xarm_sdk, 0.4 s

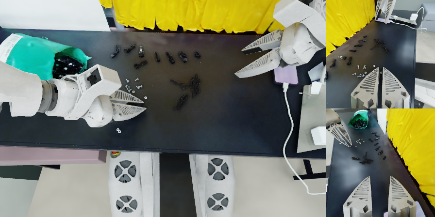R 554 -196 70, 19 46 -87, 92 -38 0, 69. L 451 93 20, 22 -58 -78, -94 -34 0, 11. Camera 236 29 549, 37 0 -93, -3 -100 -1
right.set_servo_cartesian([553.9, -196.1, 69.7, 179.9, -29.9, 67.5])
right.set_gripper_position(491)
left.set_servo_cartesian([451.5, 93.1, 19.9, -179.8, -38.4, -70.1])
left.set_gripper_position(81)

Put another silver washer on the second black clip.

right.set_servo_cartesian([553.8, -196.1, 69.6, 179.9, -29.9, 67.5])
right.set_gripper_position(489)
left.set_servo_cartesian([451.1, 93.6, 17.2, -179.8, -38.4, -70.1])
left.set_gripper_position(92)
